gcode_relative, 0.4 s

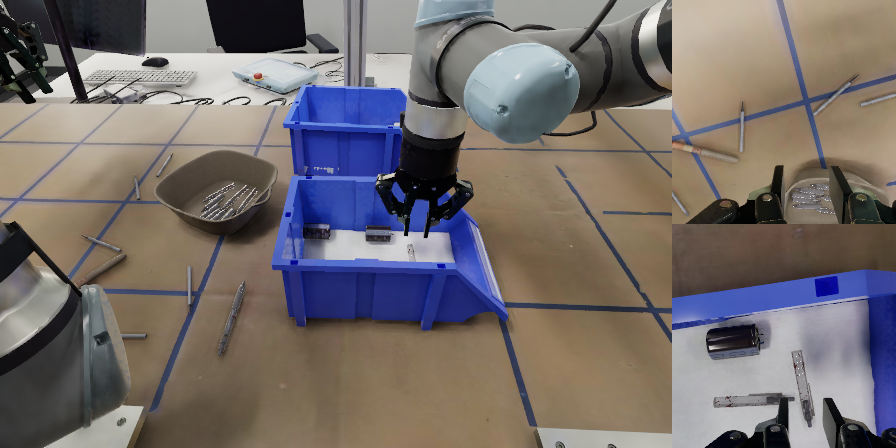R 374 -113 107, 0 0 -100, -12 -99 0, 27. L 530 522 254, 0 -23 -97, 97 -26 6, 34. Camera -68 -18 508, 74 5 -67, 5 -100 -2

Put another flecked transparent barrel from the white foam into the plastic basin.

T1 G91 G1 X0.4 Y0.5 Z-1.2 A0.0 B0.0 C0.0 S27.3
T2 G91 G1 X0.0 Y0.0 Z0.0 A0.0 B0.0 C0.0 S33.5
